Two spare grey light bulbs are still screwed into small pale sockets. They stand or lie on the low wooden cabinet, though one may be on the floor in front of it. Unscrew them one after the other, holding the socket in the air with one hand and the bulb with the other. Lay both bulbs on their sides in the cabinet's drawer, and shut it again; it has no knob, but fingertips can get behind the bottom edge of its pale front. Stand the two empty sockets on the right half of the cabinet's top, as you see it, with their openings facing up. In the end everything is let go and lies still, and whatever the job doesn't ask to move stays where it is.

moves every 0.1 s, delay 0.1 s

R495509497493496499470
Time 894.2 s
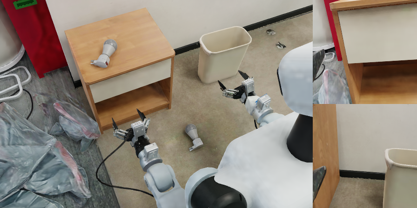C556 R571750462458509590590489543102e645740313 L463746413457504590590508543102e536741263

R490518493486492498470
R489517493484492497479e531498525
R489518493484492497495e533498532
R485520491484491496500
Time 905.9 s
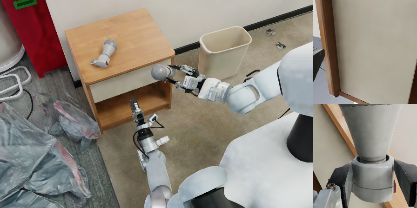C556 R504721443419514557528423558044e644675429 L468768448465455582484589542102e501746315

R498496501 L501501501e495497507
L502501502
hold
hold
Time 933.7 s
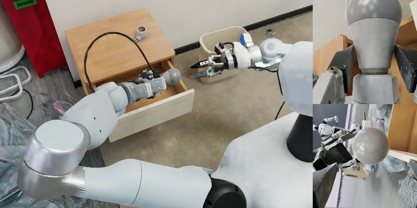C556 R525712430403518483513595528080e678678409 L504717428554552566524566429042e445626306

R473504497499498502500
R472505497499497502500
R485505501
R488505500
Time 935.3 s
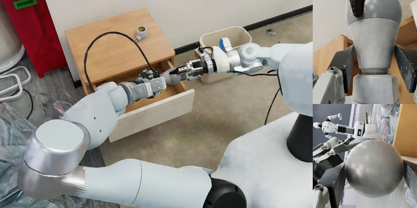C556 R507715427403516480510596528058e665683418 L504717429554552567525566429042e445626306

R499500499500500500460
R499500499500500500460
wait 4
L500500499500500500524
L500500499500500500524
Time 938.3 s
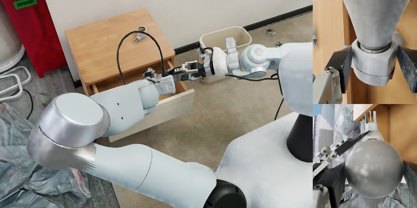C556 R507716429410542510543587525058e666679418 L496725434514566574525569433046e452617315

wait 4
R500500500521490498490
R501499500543480496490
R501499500549477496490
R501499499548478496490
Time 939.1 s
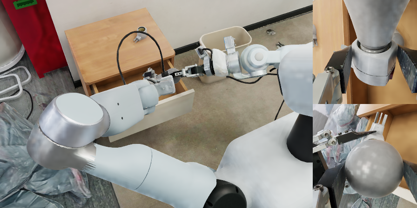C556 R507716429410542509534558574058e666677418 L496725434514566574525569433046e452617315

R502499499548478495490e502498499
R502498499549478495490e502498499
R502498500548478496490
R502499500548478496490
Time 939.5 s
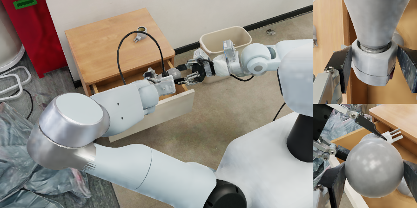C556 R507716429410542510505487599058e666673419 L496725434514566574525569433046e452617315

R501499501548478496490
R501499501549478495490
R502499501549478495490e500493500 L503500500
R501499501549478496490e501495500 L503500500
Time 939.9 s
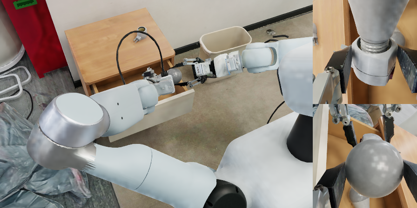C556 R508716429410542510472425559058e666668419 L495725434513566574525570433046e452617315

R506496500526488498490 L502500499
R510494500505497500490 L502501499
R510493500
R507493500 L496502500
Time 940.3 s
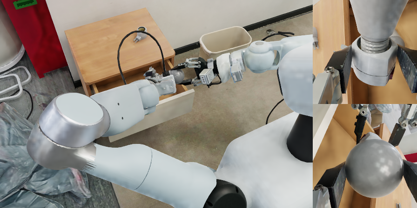C556 R510715429410542509464414538058e668667418 L497724434515566574525570433046e452617315

R507493499 L494502500
R507493499 L492503500
R507492499 L491504500
R506493500 L492503500
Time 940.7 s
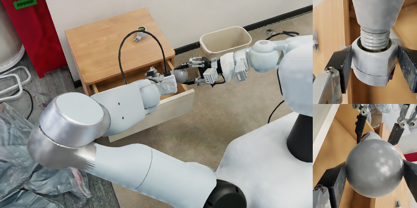C556 R513713429409541510465414537058e671666416 L497725434515566574525570433046e452617316

R504496500 L497501500
R501498500 L498500500
hold
hold
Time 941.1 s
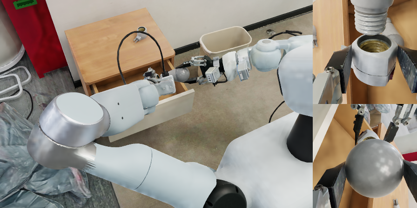C556 R514713429409541509465414537058e673665415 L496725434514566574525569433046e451617315

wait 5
R508497500 L496502500
R514494499 L493503501
R509498499496500498490 L491498508500499495490
R501503498492500496490 L491493514501499489490
R492507503490501495490 L488487523502499485490
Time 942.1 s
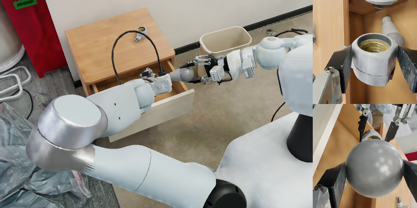C556 R518712428410544506462418543058e673665414 L493724436519565574531567433046e450619315

R486510506488501494490 L489485527502499483490
R480512508487502494490 L490483532502498483490
R475513511487503495490 L492484533501498482490
R471514511487502495490 L494485534501499481490
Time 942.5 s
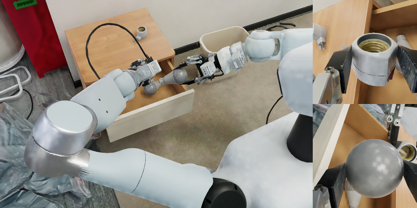C556 R510717429414551499457431558058e664665420 L491717447534557575549557434046e447625316

R469515513487503494490 L495487534501499481490
R481509511493502497490e477510510 L496494521500499490490
R482510511493502497490e477512509 L496495521500500491490
R475515511488503495490 L500491527499501484490
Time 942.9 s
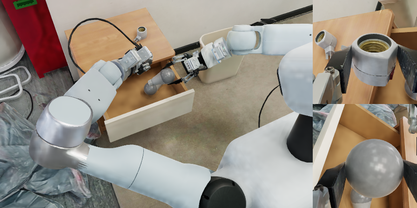C556 R501722433417556492455443569058e652668427 L491713457545549574560545434046e446631323

R479510509492502496490 L496495522500500489490
R481512512492502496490 L494496522500500490490
R475516511488503494490 L499495526498502484490
R481513510492503496490 L496497521499501490490
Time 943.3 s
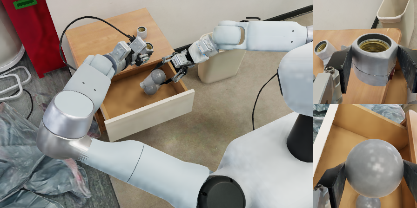C556 R490727435421560485453458578058e640671430 L491711467557540572567529431046e446638331

R482514511493502496490 L493499521499500490490
R477520510489502494490 L498498525498502484490
R482516508493502495490 L497501519499501490490
R485519511493502495490 L494504518499500491490
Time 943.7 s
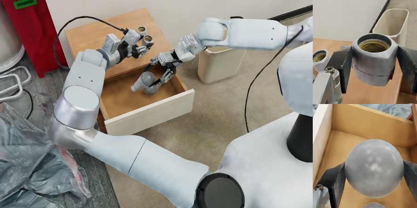C556 R483732438424562480453470583058e627673432 L489711474563533570569517430046e448647340

R481525508490502494490 L499504521498502487490
R485521507493502496490e474514498 L498507517498501491490
R489524507495502497490e480517497 L496511515498500493490
R485529505494502497490 L499512515499501491490
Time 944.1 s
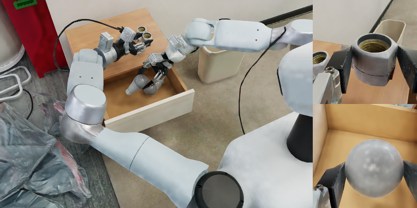C556 R477740440427564474453482587058e616678432 L489712481569525568569504428046e451656348

R486527501495501497490 L501515513499501493490
R491529501498501498490 L500519509
R493532501 L501520508
R494534497 L505522505
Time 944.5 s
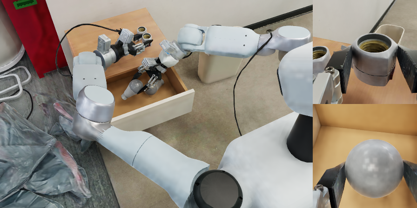C556 R472752440429564472454486588058e609683430 L490720484571521567569499427046e455664354

R495525498 L505517504
R499520501 L502512502
R502518502 L501509501
R504517501 L501509501
